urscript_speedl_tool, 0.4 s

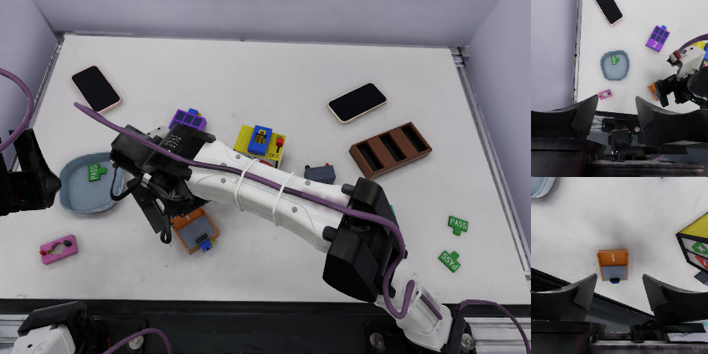R -125 617 236, -16 95 28, 83 -3 56, 95. L -329 444 205, -6 70 71, 100 0 9, 78. Camera 698, 3 90 44, 100 -3 0

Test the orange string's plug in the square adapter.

speedl(in_tool([-0.015, -0.001, 0.013, -0.01, -0.04, -0.02]), a=5) # right
rq_move(1) # right
speedl(in_tool([-0.001, 0.002, 0.000, -0.01, -0.01, 0.01]), a=5) # left
rq_move(48) # left
